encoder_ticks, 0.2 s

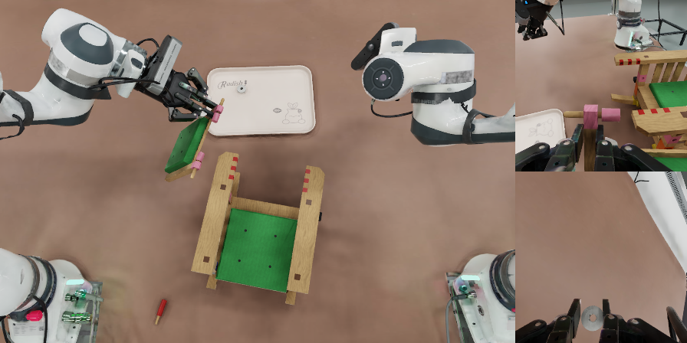R joints 49 -1 -15 -141 -65 132 46, 486 -349 196, 53 -45 -72, 43 -59 69, 25. L joints -13 1 -17 -137 -75 123 131, 358 122 238, -25 -80 -55, -95 30 -1, 14. Camera -82 7 1034, 35 2 -94, -1 -100 -2
2605,2034,1874,447,1306,3552,2568,25,1901,2054,1855,488,1200,3448,3540,14

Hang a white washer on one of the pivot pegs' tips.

2643,2053,1912,483,1363,3501,2464,0,1901,2054,1855,488,1200,3448,3540,0
